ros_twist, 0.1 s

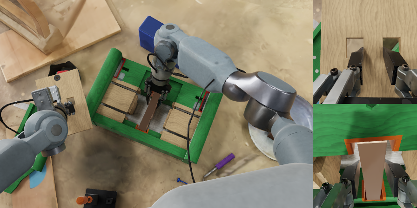R 420 7 87, -39 26 -88, -57 -82 1, 34. L 441 296 216, 47 5 -88, 11 -99 0, 26. Camera 109 56 1221, 26 -5 -96, -20 -98 0

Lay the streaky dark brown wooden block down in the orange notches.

right_twist: {linear: {x: 0.000, y: 0.000, z: 0.000}, angular: {x: 0.00, y: 0.00, z: 0.00}}
right_gripper: {position: 0.023}
left_twist: {linear: {x: 0.000, y: 0.000, z: 0.000}, angular: {x: 0.00, y: 0.00, z: 0.00}}
left_gripper: {position: 0.014}
